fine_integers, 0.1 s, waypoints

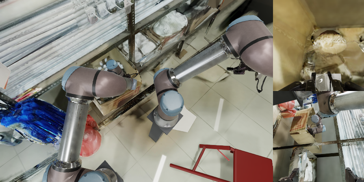R -82 -737 396, 88 43 -22, 25 -3 97, 87. L 435 -331 24, -17 -24 -95, 6 97 -25, 24. Camera -88 97 1160, 33 -34 -88, -72 -69 0
-8203,-73715,39588,12185,16829,14691,8730,43474,-33100,2432,-1223,-29491,3734,2433

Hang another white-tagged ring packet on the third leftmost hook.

-8153,-73739,39571,12180,16861,14655,8760,43520,-32067,2348,-1201,-29483,3677,2539
